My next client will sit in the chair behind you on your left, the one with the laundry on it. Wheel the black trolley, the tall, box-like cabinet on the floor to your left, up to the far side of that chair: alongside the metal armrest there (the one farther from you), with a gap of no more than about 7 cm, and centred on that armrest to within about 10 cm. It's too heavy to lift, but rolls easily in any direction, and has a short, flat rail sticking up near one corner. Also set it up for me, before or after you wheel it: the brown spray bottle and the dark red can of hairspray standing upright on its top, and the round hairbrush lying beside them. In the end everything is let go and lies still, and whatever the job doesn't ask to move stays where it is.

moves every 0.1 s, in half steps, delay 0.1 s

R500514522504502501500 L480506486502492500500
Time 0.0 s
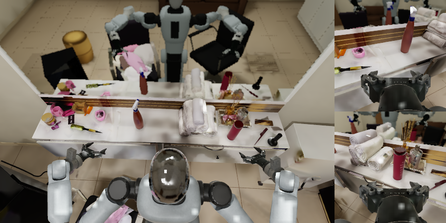C556 R621776371473557578595500533103e610744231 L394781380536560572591496458102e391745239

R497530544508504502500 L459514470502484500500
R492550574513506505500e533506531 L434524451504476503500e560466444
R492562592517508505500e545510541 L420528440506470503500e569458440
R488570591515508507500 L401538422504464503500
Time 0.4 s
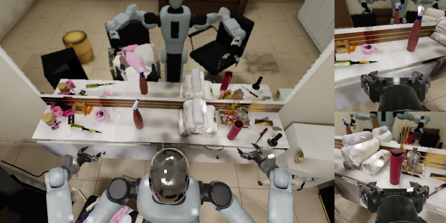C556 R622784385477548584596498528103e615746236 L382784372523558578596499473102e400744231

R489564588515508507500 L394538416506460501500
R493550568511506504500 L386540415506458501500
R494540550507504503500 L388540415506458501500e571504471
R499520526 L386538415506458503500e561504477
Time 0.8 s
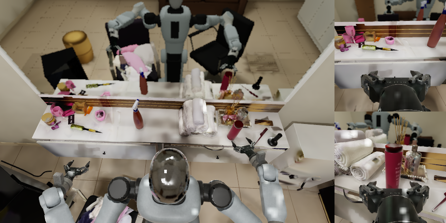C556 R620794399479540589597499523103e621750243 L360792356499554584600501501102e416744223

R498508508 L387540411506458503500
L387540413508458502500
L387542413508458502500
L387540411506458501500e527522499
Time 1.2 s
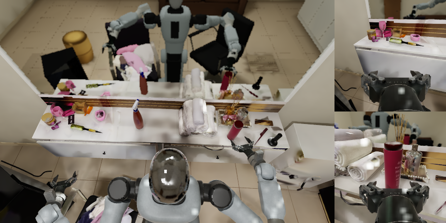C556 R620795400479540589597499523103e623751245 L337799339473550582595502530102e426748221

L387540411506458501500e518518501
L387542413507458503500
L386544415507458503500
L382548428508458502500
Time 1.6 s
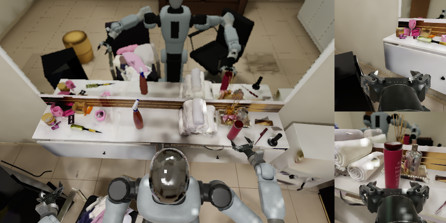C556 R620795400479539590597499523103e623751245 L314807322449545573583503556102e428755223

L375550439506458501500e467542524
L373554463506462503500e446544534
L372558475506466503500
L387556494506472503500
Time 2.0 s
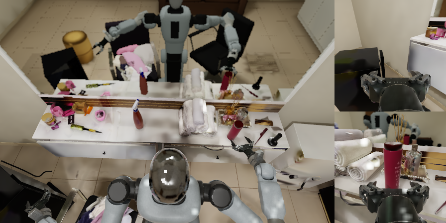C556 R620795400479539590597499523103e623751245 L288817314430541558564501577102e421765229

L400548501504476503500
L427538506502482500500
L447530508502488500500
L473518501
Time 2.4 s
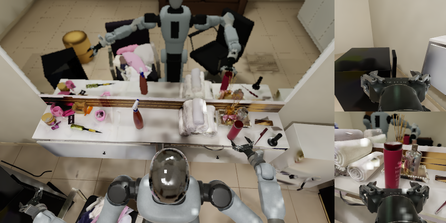C556 R620795400479539590597499523103e623751245 L272824315422538549554501584102e412773238

L492508498
hold
hold
hold
